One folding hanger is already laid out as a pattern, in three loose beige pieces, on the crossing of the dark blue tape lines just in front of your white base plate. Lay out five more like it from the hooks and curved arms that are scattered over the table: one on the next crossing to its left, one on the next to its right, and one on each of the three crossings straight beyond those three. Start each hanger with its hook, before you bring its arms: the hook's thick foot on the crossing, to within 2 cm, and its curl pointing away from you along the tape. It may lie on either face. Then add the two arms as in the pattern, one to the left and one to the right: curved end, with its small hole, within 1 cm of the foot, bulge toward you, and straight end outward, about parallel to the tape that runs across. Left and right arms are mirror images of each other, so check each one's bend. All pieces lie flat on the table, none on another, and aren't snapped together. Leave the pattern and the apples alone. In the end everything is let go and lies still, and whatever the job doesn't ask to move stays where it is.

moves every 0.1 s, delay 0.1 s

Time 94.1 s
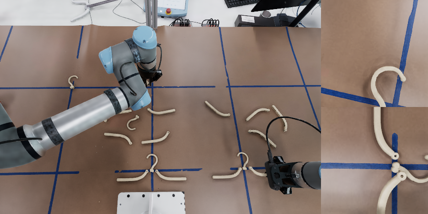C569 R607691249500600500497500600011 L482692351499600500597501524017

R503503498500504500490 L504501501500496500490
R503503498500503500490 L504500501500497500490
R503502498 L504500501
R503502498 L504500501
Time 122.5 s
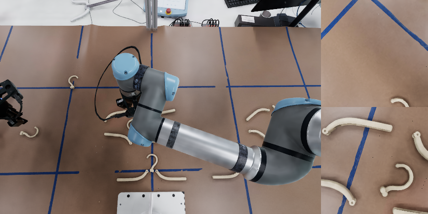C569 R469685319500600500405500470039 L352683303500600500568500427039

R504514493500527500500 L486515485500521500500
R503511495499521500500 L488511488500516500500
R503510496499521500500 L489511488500515500500
R503509496499520500500 L489510489500515500500
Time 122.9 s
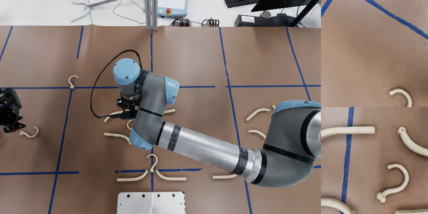C569 R470688317500600500400500491039 L349687300500600500555500416039

R503508496500517500500 L491509491500512500500
R503508496500519500500 L491509490500514500500
R503508496500520500500 L491509491500515501500
R503506497500517499500 L492507492500513501500
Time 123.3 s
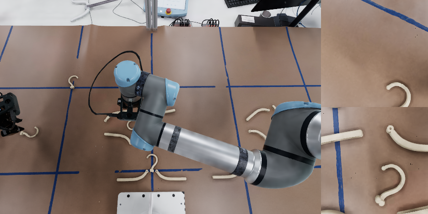C569 R470690316500600500400500505039 L347689298500600500546500411039

R503506497500519499500 L492507492500514501500
R503506497500520499500 L493507492500515500500
R503506498500517500500 L494505494499512500500
R503506498500519500500 L494505494499514500500
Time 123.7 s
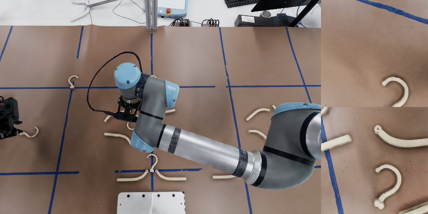C569 R470691315500600500402500522039 L346691296500600500534501406039

R503506498500520500500 L494505494499515500500
R503505498500517500500 L495504494500512500500
R503505498500519500500 L495504494500514500500
R503505498500520500500 L495504495500515500500
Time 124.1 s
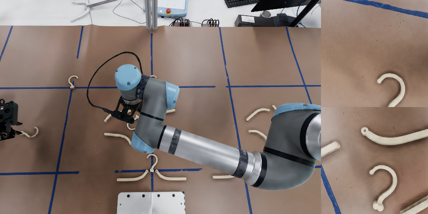C569 R470692315500600500406500535039 L345692295500600500524500403039

R503504498500516500500 L495504496500513500500
R503504498499518499500 L495504496500514500500
R503504498499519499500 L495504496500515500500
R503504499499517499500 L496503496500512500500
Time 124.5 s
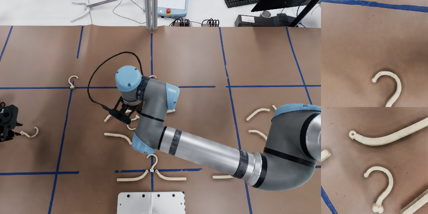C569 R470693315500600500413500549039 L344693294500600500513500401039

R502504498500518500500 L496502496500513501500
R501504498500518500500 L496502496500513501500
R501503498500517500500 L496502497500512501500
R502503498500513500500 L497502497500510500500
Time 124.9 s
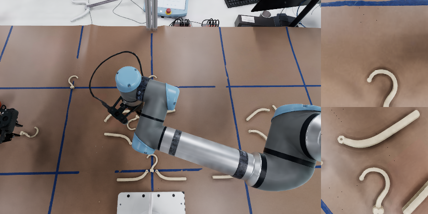C569 R470693314500600500422500563039 L343694293500600500500500400039

R503504498500508500500 L497502497500506500500
R503504499500505500500 L497502497500504500500
R503504499 L496502497
R502504499 L496502497
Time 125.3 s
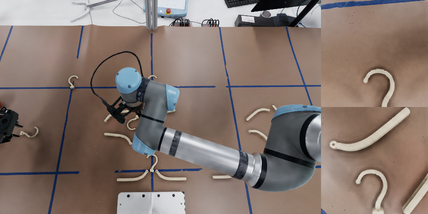C569 R470694314500600500428500569039 L343694292500600500494500400039

R502504498 L496502497
R503504498 L496502496
R503504498 L496502496
R503504499 L496503496
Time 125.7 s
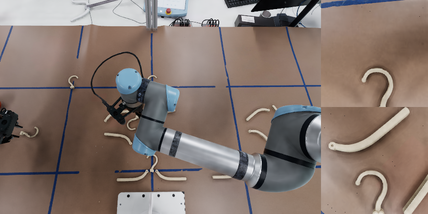C569 R470695314500600500428500570039 L343695292500600500493500400039

R503504499 L496503497
R503503499 L497502497
R503503499 L497501498
R503502499 L498500498
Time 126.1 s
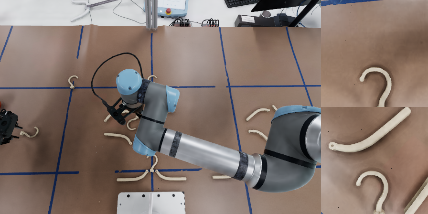C569 R470695313499600500428500570039 L342695291500600500493500400039

R502502500 L498500499
L498500499
hold
hold
